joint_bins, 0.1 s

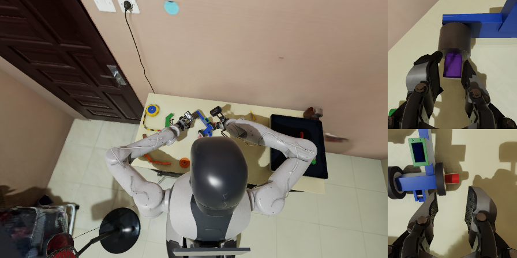R joints 10 -42 -15 -111 1 29 42, 472 -101 129, 47 32 -82, 57 -82 1, 37. L joints 17 -43 8 -98 37 14 -10, 522 88 73, 69 -54 -49, -71 -62 -33, 24. Camera 26 56 1227, 34 1 -94, -1 -100 -1

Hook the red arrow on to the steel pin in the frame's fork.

128 138 126 122 126 127 126 79 129 122 127 130 125 130 126 0
